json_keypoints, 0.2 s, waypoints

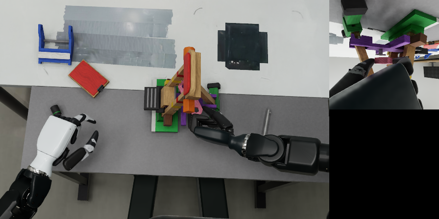R 412 -49 96, 77 39 -51, -44 90 1, 31, tips -11 69 197, -5 117 195, -15 81 136, -37 91 130, -58 103 126. L 357 208 120, 33 -89 -32, 89 17 43, 17, tips 19 64 195, 27 135 187, 33 95 136, 54 101 128, 77 112 122. Camera 129 26 1140, 26 1 -96, 3 -100 0
{"right": {"points": [320.4, -95.6, 157.8, 423.6, -71.9, 96.1, 401.1, -26.5, 96.6], "thumb": [-11.0, 69.0, 196.8], "index": [-4.8, 116.8, 195.2], "middle": [-15.0, 80.9, 136.0], "ring": [-36.7, 90.7, 129.6], "little": [-57.8, 103.0, 125.8]}, "left": {"points": [317.7, 314.0, 158.8, 373.5, 210.7, 127.9, 340.3, 204.4, 111.8], "thumb": [18.7, 63.8, 194.8], "index": [26.6, 135.2, 186.7], "middle": [32.6, 94.6, 135.6], "ring": [54.4, 101.1, 127.6], "little": [76.6, 111.8, 121.9]}}

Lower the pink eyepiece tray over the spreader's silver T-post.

{"right": {"points": [334.4, -118.3, 154.9, 426.2, -69.3, 94.4, 415.1, -52.6, 94.3], "index": [-4.8, 116.7, 195.2]}, "left": {"points": [318.4, 312.6, 159.0, 376.1, 209.2, 129.7, 337.2, 202.2, 110.6], "thumb": [18.8, 64.8, 195.1], "index": [26.6, 134.0, 186.4]}}
